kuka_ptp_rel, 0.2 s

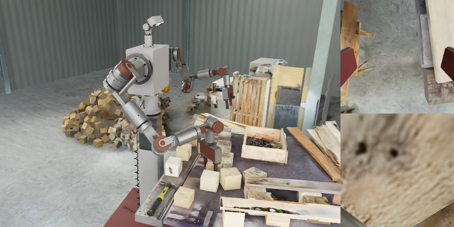R joints 136 -81 -135 -76 38 100 -7, 437 -165 53, 6 6 -100, 74 -67 0, 84. L joints -93 -47 89 -109 -45 97 -3, 428 662 170, 16 -3 -99, -17 -99 0, 84. Torso joints 205. Base. Head 0 57. Camera 684 -1696 950, -29 89 -34, 95 31 0

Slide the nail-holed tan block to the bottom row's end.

R: PTP_REL {A1 1.11, A2 -0.88, A3 -0.04, A4 2.49, A5 0.00, A6 -0.66, A7 -0.51}
